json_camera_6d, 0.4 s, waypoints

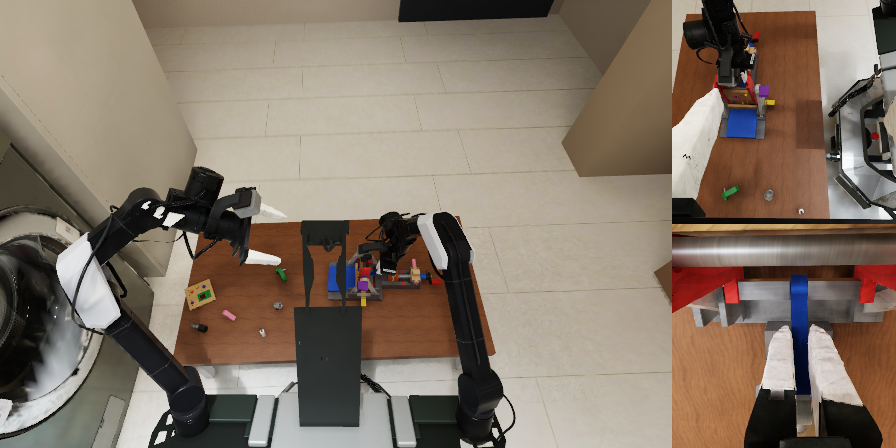R 140 148 1218, -29 56 78, 3 -81 59, 10. L -120 27 762, 90 25 37, 1 83 -56, 101. Camera 1455, -2 -57 -82
{"right": {"position": [0.140, 0.148, 1.218], "rotation": [-0.955, -0.199, -0.218, 0.033, -0.806, 0.591], "gripper": 0.010}, "left": {"position": [-0.120, 0.027, 0.762], "rotation": [0.445, -0.509, -0.737, 0.008, 0.825, -0.565], "gripper": 0.101}}

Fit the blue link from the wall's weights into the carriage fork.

{"right": {"position": [0.146, 0.150, 1.222], "rotation": [-0.887, -0.293, -0.357, 0.028, -0.807, 0.590], "gripper": 0.000}, "left": {"position": [-0.120, 0.027, 0.762], "rotation": [0.446, -0.508, -0.737, 0.007, 0.825, -0.565], "gripper": 0.101}}
